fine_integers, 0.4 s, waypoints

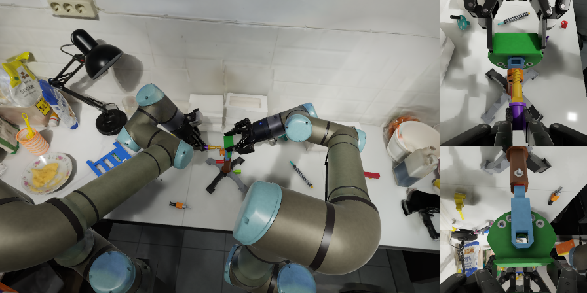R 459 -47 259, -9 86 -50, -100 -10 1, 64. L 448 47 234, 3 -49 -87, -100 -9 2, 15. Camera -96 -38 1053, 56 2 -83, 6 -100 2
45862,-4740,25903,-16735,15299,9721,6408,44828,4739,23364,20307,-18391,5076,1507

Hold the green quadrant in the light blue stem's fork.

45866,-4738,25890,-16743,15296,9738,2364,44924,4273,23437,20313,-18401,5067,0
